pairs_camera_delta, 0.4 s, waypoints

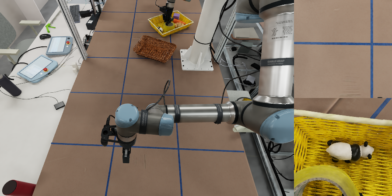R 196 -761 1654, -13 65 75, -61 -65 46, 22. L -92 244 753, -8 62 78, 1 -78 62, 88. Camera 988, -1 -57 -82

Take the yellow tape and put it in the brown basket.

R: position x=-7 y=-30 z=-81 rotation rx=+3.2 ry=+13.2 rz=-7.2 grip=-22
